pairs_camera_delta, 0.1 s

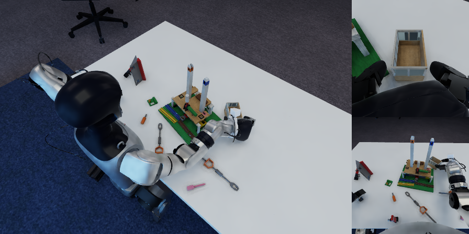R 254 4 912, -1 -40 92, 100 -2 0, 67, tips -17 42 131, -19 121 128, -49 43 59. L -283 -103 998, 19 15 97, 98 5 -20, 17, tips 6 69 125, 7 94 131, 46 40 57. Camera 794, 0 -58 -81

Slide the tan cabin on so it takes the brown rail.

R: rotation rx=+0.0 ry=-0.1 rz=+0.0 grip=+2 thumb thumb_x=+0 thumb_y=+0 thumb_z=+0 index index_x=+0 index_y=-1 index_z=+0 | L: position x=+0 y=+0 z=+0 rotation rx=+0.0 ry=-0.1 rz=-0.1 grip=+6 thumb thumb_x=+0 thumb_y=+1 thumb_z=+0 index index_x=+0 index_y=+0 index_z=+0
